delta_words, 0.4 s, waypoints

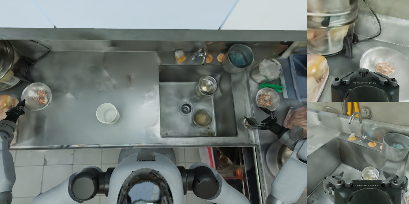R 568 938 156, -42 59 69, 86 1 52, 102. L -721 1029 229, -7 58 81, 97 -15 19, 2. Camera 1147, 3 98 21, 100 -3 0

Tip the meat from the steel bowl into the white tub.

L right 168 up 64 away 79 tipaway 12 cw 26 tipleft 6 close 2
